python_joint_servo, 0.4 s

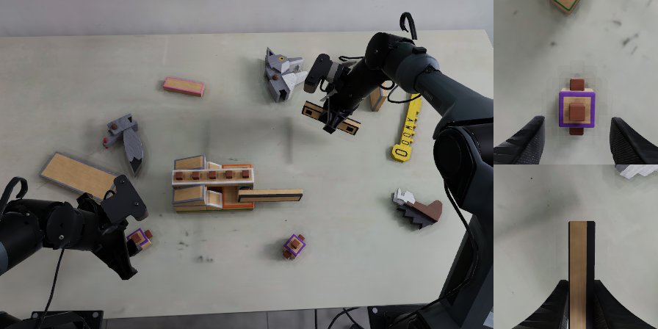R joints 7 124 -91 17 55 -64, 443 -198 66, 11 25 -96, 89 -46 -2, 15. L joints -21 76 -23 -16 32 46, 173 200 66, 16 -21 -97, -82 -58 -1, 50. Camera 4 0 717, 44 -3 -90, -2 -100 2
right.servo_j([0.117, 2.172, -1.583, 0.289, 0.962, -1.123])
right.gripper.move(0.015)
left.servo_j([-0.370, 1.325, -0.402, -0.286, 0.562, 0.810])
left.gripper.move(0.050)

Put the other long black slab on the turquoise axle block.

right.servo_j([0.258, 2.149, -1.566, 0.311, 0.967, -1.207])
right.gripper.move(0.000)
left.gripper.move(0.051)
